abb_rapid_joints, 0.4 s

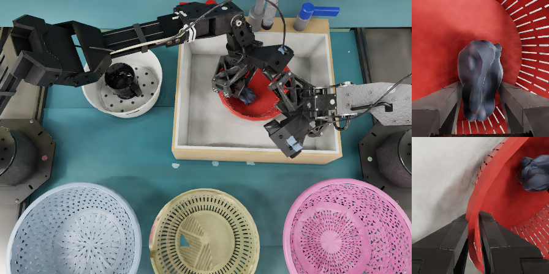R joints -13 -8 50 -28 30 -40, 123 -174 63, 31 29 -90, 60 68 42, 3. L joints 25 50 -39 -21 76 64, 175 -85 43, -29 -20 -94, -80 58 13, 31. Camera -129 3 677, 28 0 -96, 0 -100 0
T_ROB_R: MoveAbsJ [-13.5,-7.7,49.6,-27.8,29.8,-39.7], vmax, fine, tool0;
T_ROB_R: g_MoveTo 3.4;
T_ROB_L: MoveAbsJ [24.8,50.3,-38.8,-21.5,75.9,63.9], vmax, fine, tool0;
T_ROB_L: g_MoveTo 31.0;

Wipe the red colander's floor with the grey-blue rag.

T_ROB_R: MoveAbsJ [-13.5,-7.7,49.6,-27.8,29.9,-39.7], vmax, fine, tool0;
T_ROB_R: g_MoveTo 0.1;
T_ROB_L: MoveAbsJ [25.1,50.4,-34.8,-30.5,61.3,73.4], vmax, fine, tool0;
T_ROB_L: g_MoveTo 0.0;
